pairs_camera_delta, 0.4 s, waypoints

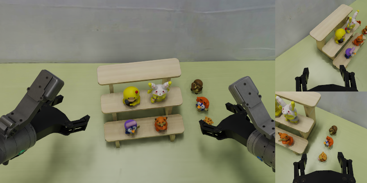R 185 57 852, -40 -29 87, 84 -49 23, 72. L -145 40 803, 48 -27 83, 79 55 -28, 72. Camera 905, 0 -46 -89

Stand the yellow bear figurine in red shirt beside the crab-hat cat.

R: position x=+2 y=-1 z=+0 rotation rx=+0.1 ry=+0.1 rz=+0.1 grip=+1 | L: rotation rx=+0.1 ry=+0.1 rz=+0.0 grip=+1
